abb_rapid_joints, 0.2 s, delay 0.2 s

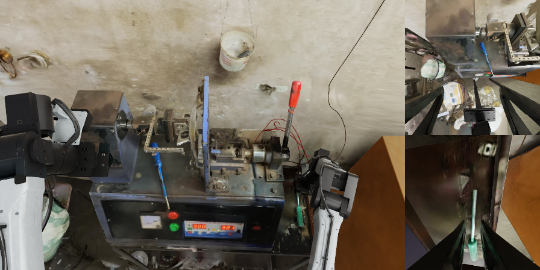R joints -20 186 135 -42 -8 -17, 449 -365 -297, -1 15 -99, -5 -99 -15, 29. L joints 13 77 98 -85 6 12, 272 275 309, 45 -1 -89, -1 -100 1, 98. Camera -5 -10 861, 53 5 -85, 5 -100 -3
T_ROB_R: MoveAbsJ [-19.8,186.1,135.0,-42.3,-7.7,-17.0], vmax, fine, tool0;
T_ROB_R: g_MoveTo 28.8;
T_ROB_L: MoveAbsJ [13.4,77.2,97.8,-84.7,6.5,12.4], vmax, fine, tool0;
T_ROB_L: g_MoveTo 98.2;

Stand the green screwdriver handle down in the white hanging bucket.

T_ROB_R: MoveAbsJ [-19.8,189.4,138.7,-43.6,-7.7,-16.8], vmax, fine, tool0;
T_ROB_R: g_MoveTo 27.6;
